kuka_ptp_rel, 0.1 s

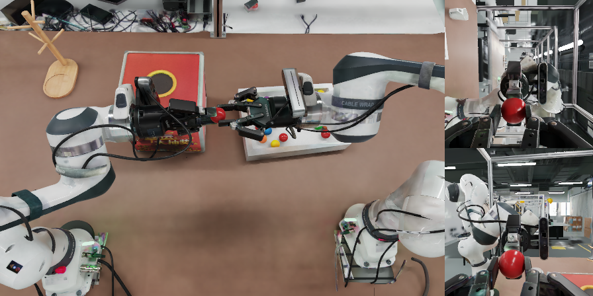R joints 56 -29 -4 -151 126 132 -138, 237 -15 479, 0 100 2, 100 0 0, 35. L joints -35 -29 -17 -150 -129 126 43, 235 12 480, 1 -100 1, 1 1 100, 34. Camera -73 23 1027, 38 -5 -92, -9 -100 2

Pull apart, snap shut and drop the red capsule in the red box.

R: PTP_REL {A1 -0.06, A2 0.00, A3 -0.07, A4 -0.06, A5 -0.08, A6 -0.17, A7 0.06}
R: GRIP(50.4)
L: PTP_REL {A1 0.03, A2 -0.06, A3 0.03, A4 -0.06, A5 -0.03, A6 0.02, A7 -0.01}
L: GRIP(0.0)
